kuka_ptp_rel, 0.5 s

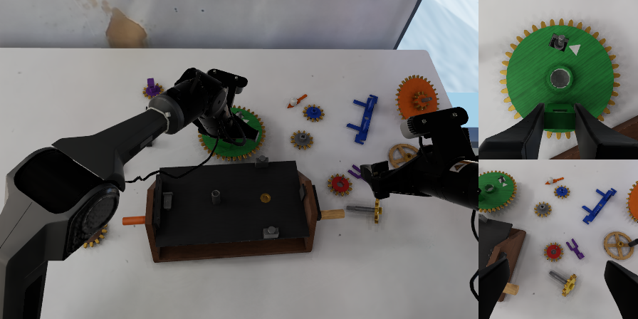R joints -3 62 -42 24 39 -33, 287 -269 202, 63 17 -75, 25 -97 -1, 100. L joints -33 127 -104 3 50 -12, 445 16 70, 32 -14 -94, -40 -92 0, 30. Camera 2 4 683, 52 -3 -85, -2 -100 2

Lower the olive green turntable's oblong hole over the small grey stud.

L: PTP_REL {A1 -0.27, A2 0.12, A3 0.82, A4 0.45, A5 -0.98, A6 -0.80}
L: GRIP(19.7)
